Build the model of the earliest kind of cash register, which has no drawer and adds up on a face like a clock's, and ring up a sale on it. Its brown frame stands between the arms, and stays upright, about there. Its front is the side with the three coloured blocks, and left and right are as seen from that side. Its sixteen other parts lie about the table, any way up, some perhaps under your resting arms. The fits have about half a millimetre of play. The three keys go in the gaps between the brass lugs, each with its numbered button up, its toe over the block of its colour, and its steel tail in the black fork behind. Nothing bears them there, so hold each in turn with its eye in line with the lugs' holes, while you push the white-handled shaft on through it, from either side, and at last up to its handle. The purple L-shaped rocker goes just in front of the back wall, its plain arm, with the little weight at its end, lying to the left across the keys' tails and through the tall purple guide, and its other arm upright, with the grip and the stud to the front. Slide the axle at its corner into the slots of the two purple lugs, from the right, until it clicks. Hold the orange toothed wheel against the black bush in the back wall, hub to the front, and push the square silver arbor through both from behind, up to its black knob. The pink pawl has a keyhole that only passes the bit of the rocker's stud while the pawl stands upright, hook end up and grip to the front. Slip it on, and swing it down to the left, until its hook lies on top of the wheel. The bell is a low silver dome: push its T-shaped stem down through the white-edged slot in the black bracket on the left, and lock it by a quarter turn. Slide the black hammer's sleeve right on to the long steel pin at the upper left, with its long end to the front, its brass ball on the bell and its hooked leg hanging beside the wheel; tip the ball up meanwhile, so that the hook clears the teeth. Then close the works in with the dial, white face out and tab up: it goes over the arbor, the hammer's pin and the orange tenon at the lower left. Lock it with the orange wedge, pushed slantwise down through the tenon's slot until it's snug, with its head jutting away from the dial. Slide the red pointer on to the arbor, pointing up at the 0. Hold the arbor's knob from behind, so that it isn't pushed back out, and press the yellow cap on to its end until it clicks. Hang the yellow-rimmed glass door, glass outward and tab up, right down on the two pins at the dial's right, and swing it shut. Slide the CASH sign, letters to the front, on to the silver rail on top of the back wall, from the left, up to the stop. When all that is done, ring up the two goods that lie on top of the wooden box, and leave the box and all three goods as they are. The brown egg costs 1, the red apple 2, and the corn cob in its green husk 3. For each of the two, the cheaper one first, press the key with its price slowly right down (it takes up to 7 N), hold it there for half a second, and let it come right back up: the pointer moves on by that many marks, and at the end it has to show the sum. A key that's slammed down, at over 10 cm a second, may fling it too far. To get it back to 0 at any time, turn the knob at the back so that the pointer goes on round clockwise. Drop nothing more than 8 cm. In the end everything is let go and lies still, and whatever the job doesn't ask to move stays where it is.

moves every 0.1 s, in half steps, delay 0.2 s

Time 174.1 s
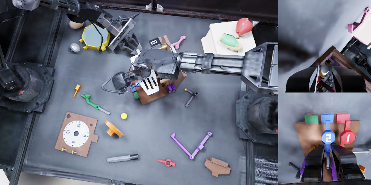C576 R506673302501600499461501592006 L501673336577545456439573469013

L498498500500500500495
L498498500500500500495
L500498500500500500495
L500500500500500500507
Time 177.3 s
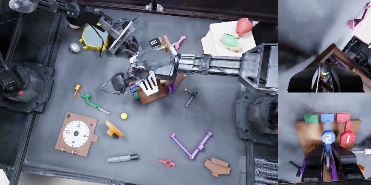C576 R506673302505600501461501592006 L503672332578546458440574469010

R498500500497500507495 L502498491
R496496501495500515495 L502500491
R496492501494500518495 L503498493
R498496502495500513495 L501498496
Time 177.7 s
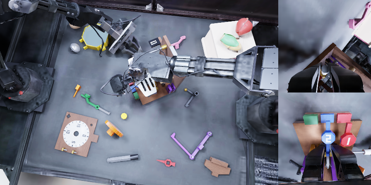C576 R506674302508600502460501592006 L503672332578546457440574470010

R500500500497502507495 L503498493
L501500494
L501500494
L501498496
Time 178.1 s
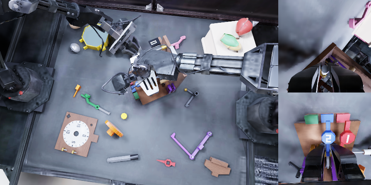C576 R506673301502600500460501592006 L503672332578546457440574470010

L501500494
L499500496
L501500494
L501498496
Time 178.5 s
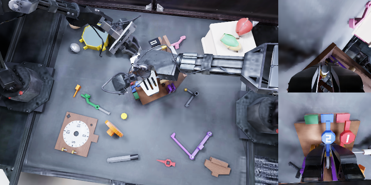C576 R506673301501600500460501592006 L503672332578546457440574470010

L501500496
L501498496
L501500496
L501500494
L501500496
L501500496
hold
L501500496
R500500500500500500518 L501500496
R500500500500500500518 L501500494
R500502502500500500513 L501500496
hold
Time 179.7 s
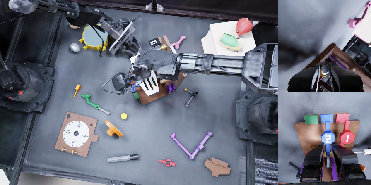C576 R506673301501600499461501592015 L503672332578546457440574470010

L501500496
L501500496
L501498496
L501500494
L501500496
R500494502 L500500492
R500486500 L503498485
R502480500 L502498483
R500474502 L503498487
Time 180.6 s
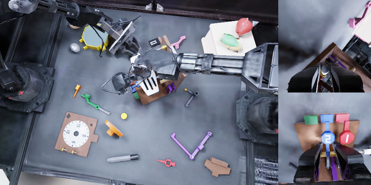C576 R506673301501600499461501592022 L503672331578546457440574470010

R497474503 L504498491
R494476501 L503500487
R494478501 L505500487
R493480504 L505500485
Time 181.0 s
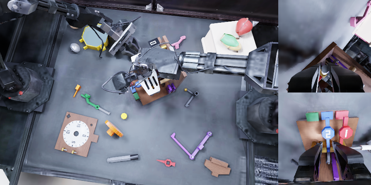C576 R507670301502600499461501592022 L503672330578546458440574469010

R493478504 L507498484
R492478502 L506498490
R493482504
R492488502 L500498510
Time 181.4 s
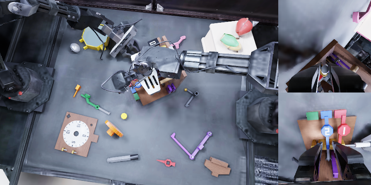C576 R507668301502600499461501592022 L504672327577546456439574470010

R492492502 L500498510
R493490504 L500498510
R493492504 L500498510
R492492502 L500498510
R494494501 L498500509
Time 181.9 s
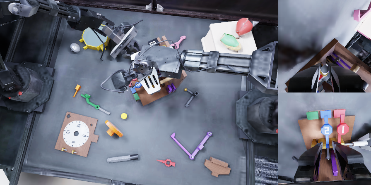C576 R507667301501600499461501592022 L504672327577546456439574471010

R496494501 L500498508
L500498508
L500498508
L500500508
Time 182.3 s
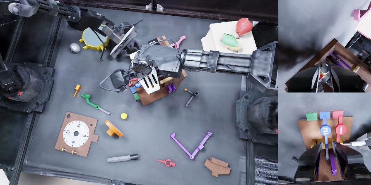C576 R506666301501600500461501592022 L504672327577546456439574471010

L499498506
L500498508
L499498504500498500490
L500500500
L502500502500500500519
L500500502500500500519
L500500500500500500515
